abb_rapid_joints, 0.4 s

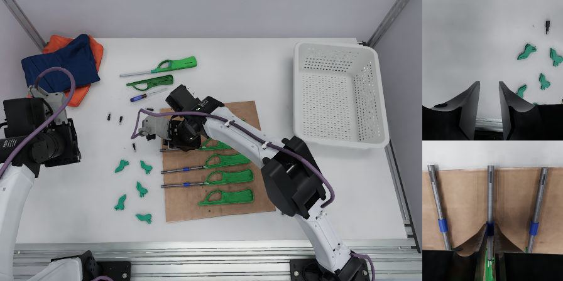R joints 43 137 114 -48 -20 -47, 350 77 29, -3 46 -89, 100 6 0, 9. L joints 8 73 61 -49 0 1, 277 347 151, 48 6 -88, 12 -99 0, 21. Camera 10 10 870, 39 -2 -92, -1 -100 1
T_ROB_R: MoveAbsJ [43.4,137.0,113.8,-47.9,-20.5,-47.0], vmax, fine, tool0;
T_ROB_R: g_MoveTo 8.8;
T_ROB_L: MoveAbsJ [7.6,72.8,61.3,-49.2,0.1,0.9], vmax, fine, tool0;
T_ROB_L: g_MoveTo 20.6;

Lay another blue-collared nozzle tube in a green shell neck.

T_ROB_R: MoveAbsJ [43.4,137.0,113.7,-47.9,-20.5,-46.8], vmax, fine, tool0;
T_ROB_R: g_MoveTo 24.2;
T_ROB_L: g_MoveTo 19.7;
